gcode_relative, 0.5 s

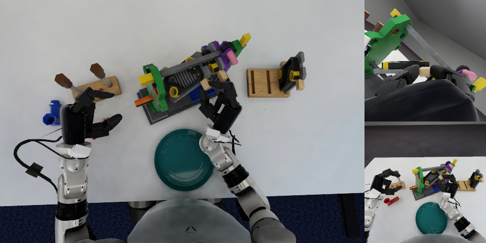R 353 -59 151, 78 60 16, 40 -68 62, 17, tips -12 69 124, -12 95 121, -48 41 56. L 296 164 188, 45 -84 -30, 75 16 65, 44, tips 11 50 125, 12 103 132, 47 35 55. Camera 155 15 692, 20 -1 -98, -3 -100 1

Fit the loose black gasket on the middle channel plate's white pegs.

T1 G91 G1 X-0.3 Y-0.2 Z-0.2 A0.0 B0.0 C0.0 S0.0
T2 G91 G1 X0.0 Y0.0 Z0.0 A0.0 B0.0 C0.0 S49.9
